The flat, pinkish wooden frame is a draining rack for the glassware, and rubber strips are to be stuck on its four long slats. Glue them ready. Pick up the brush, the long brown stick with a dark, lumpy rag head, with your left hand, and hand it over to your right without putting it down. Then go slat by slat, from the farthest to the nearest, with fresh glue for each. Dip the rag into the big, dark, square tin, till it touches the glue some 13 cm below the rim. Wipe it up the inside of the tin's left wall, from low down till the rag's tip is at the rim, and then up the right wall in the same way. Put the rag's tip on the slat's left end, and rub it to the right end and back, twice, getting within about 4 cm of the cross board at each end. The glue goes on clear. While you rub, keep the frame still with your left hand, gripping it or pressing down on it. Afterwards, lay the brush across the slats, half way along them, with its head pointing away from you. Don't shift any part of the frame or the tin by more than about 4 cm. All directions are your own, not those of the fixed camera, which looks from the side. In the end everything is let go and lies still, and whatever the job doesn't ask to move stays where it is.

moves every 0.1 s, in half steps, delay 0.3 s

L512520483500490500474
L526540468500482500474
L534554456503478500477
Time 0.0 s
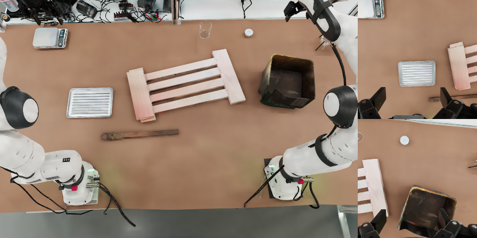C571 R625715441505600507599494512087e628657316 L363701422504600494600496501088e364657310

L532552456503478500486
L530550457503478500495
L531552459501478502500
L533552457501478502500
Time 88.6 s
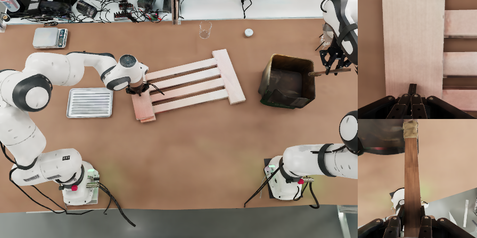C571 R652717375509587451597481483029e633653293 L438810394500600501596500527000e367672334

R428506505505478506490 L500518500
R433508508505480506490 L500518500
R438506504506480508490 L500518500
R430512508506478505490 L500518500
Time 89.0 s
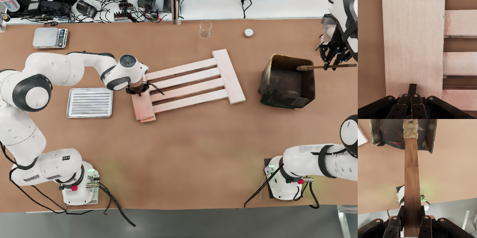C571 R643709375505589455600492496029e633653291 L438810394500600501596500527000e367672334

R428518505505478504490 L500518500
R433518501505480504490 L500518500
R433520498505482504490 L500518500
R432520497505482504490 L500518500
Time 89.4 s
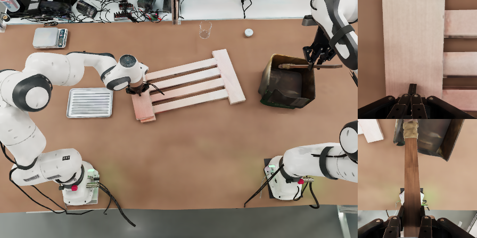C571 R628711376508591460599497512029e632653289 L438810394500600501596500527000e367672334

R432522494505482504490 L500518500
R434524495505484504490 L500518500
R435524494504484502490 L500518500
R434524493504484502490 L500518500
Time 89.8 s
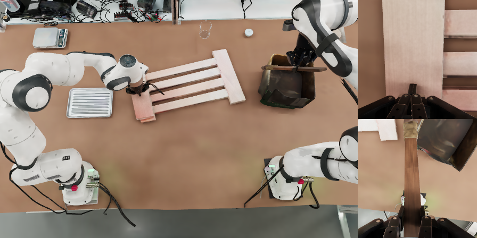C571 R614715376511592464597499526029e631653287 L438810394500600501596500527000e367672334

R432526494504484502490 L500518500
R432528494504486502490 L500518500
R434528493504486502490 L500518500
R434528493504486502490 L500518500
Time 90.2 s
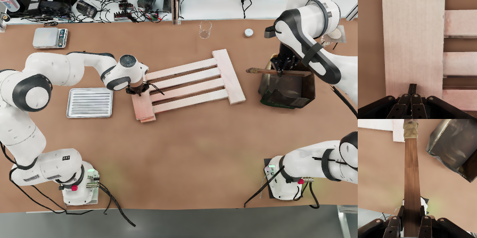C571 R600720374514594467593500538029e630653286 L438810394500600501596500527000e367672334

R434528493504486502490 L500518500
R435528494504486502490 L500518500
R434528495504486502490 L500518500
R434528495502486503490 L500518500
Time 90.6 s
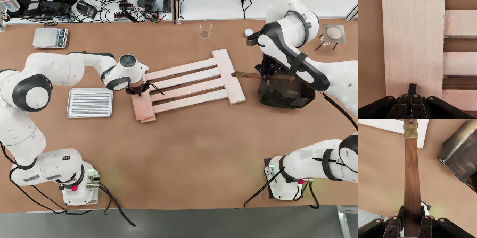C571 R587725372516595471588500548029e628653286 L438810394500600501596500527000e367672334

R431528495502486503490 L500518500
R432528497504486502490 L500518500
R432526497504486502490 L500518500
R433524498504486502490 L500518500
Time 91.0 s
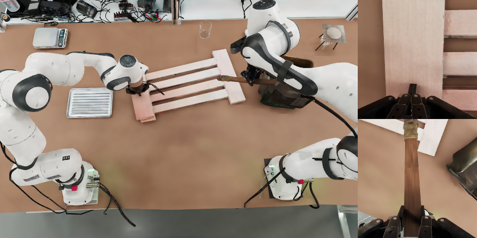C571 R573731370517595475582500557029e626653289 L438810394500600501596500527000e367672334

R433526501502486503490 L500518500
R431528502504486502490 L500518500
R432526504504486502490 L500518500
R433524501504486502490 L500518500
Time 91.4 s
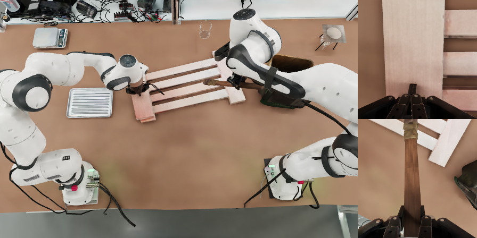C571 R560737369518596479575500566029e623653293 L438810394500600501596500527000e367672334

R431524502502486503490 L500518500
R432526504504486502490 L500518500
R432528507504486502490 L500518500
R432526507504486502490 L500518500
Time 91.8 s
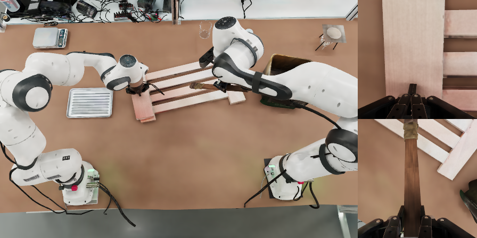C571 R546742369518597483567500574029e618654299 L438810394500600501596500527000e367672334

R431526505502488503490 L500518500
R431524505501488502490 L500518500
R432528507501486502490 L500518500
R432528509504486502490 L500518500
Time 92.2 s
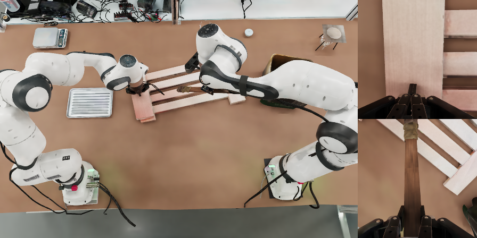C571 R532748369518597487559500581029e612656306 L438810394500600501596500527000e367672334

R433530508504486502490 L500518500
R445536507502488503490 L500518500
R459540506501492502490 L500518500
R473538508501494502490 L500518500
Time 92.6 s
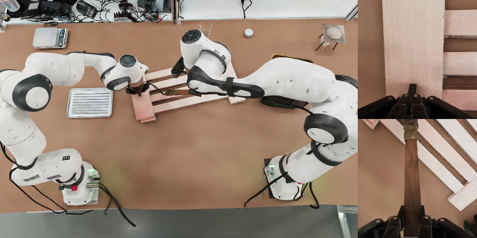C571 R519754370517598489551500586029e605660313 L438810394500600501596500527000e367672334

R476528505503494500490 L500518500
R477520503 L500518500
R484514502500496500490 L500518500
R488514504 L500518500
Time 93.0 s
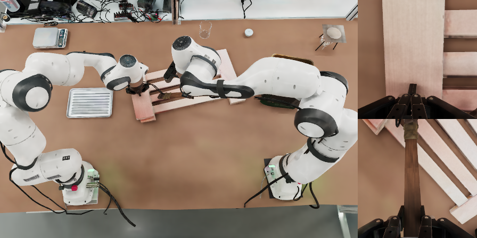C571 R511762370517598491545501589029e600664318 L438810394500600501596500527000e367672334

R494512505 L500518500
R494514502 L500518500
R494516502503498500490 L500518500
R493516500 L500518500
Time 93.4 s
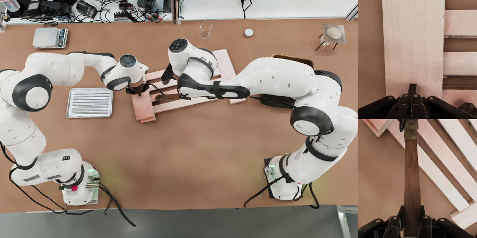C571 R509765371517598491543501590029e598666320 L438810394500600501596500527000e367672334

R493516500 L500518500
R494510502 L500518500
R495504504 L500518500
R497500502 L500518500
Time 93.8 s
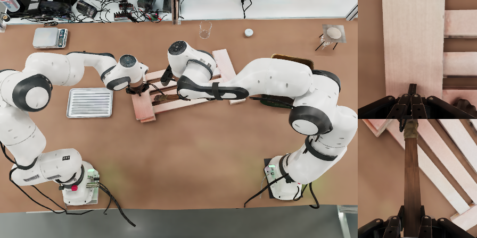C571 R508768371517598492542500591029e598666321 L438810394500600501596500527000e367672334

L500518500
L500518500
L500518500
L500518500
L500518500
L500518500
L500518500
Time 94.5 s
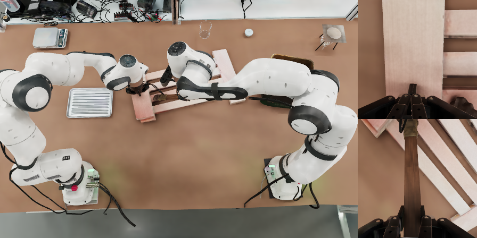C571 R508769371517598492542500591029e597667321 L438810394500600501596500527000e367672334

L500518500
L500518500
L500518500
R525500493499508498490 L500518500
R549498488498516497490 L500518500
R572498483498520497490 L500518500
R574496481500522500490 L500518500
R571502481501522502490 L500518500
R572502483500524503490 L500518500
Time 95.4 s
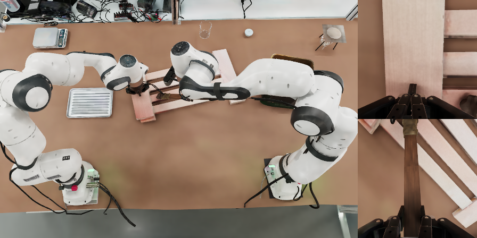C571 R513769370518598490549500587029e600664319 L438810394500600501596500527000e367672334

R573502484498526501490 L500518500
R575502486500524500490 L500518500
R573502487501524502490 L500518500
R573502487501526502490 L500518500
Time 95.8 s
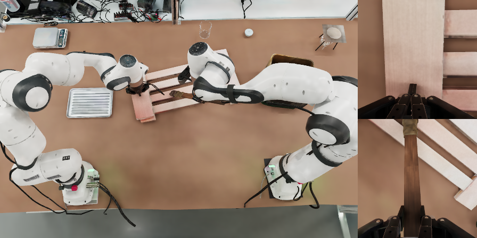C571 R528769367516598487564500577029e608659310 L438810394500600501596500527000e367672334

R573500490500526503490 L500518500
R571502491500526500490 L500518500
R571502494500528500490 L500518500
R565502496500526500490 L500518500
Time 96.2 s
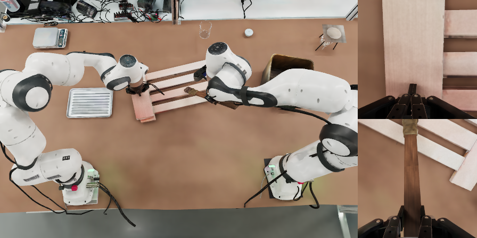C571 R543769365513598485577500564029e616655301 L438810394500600501596500527000e367672334

R564502499500526503490 L500518500
R567502499501530502490 L500518500
R563502500501526502490 L500518500
R554502502500522500490 L500518500
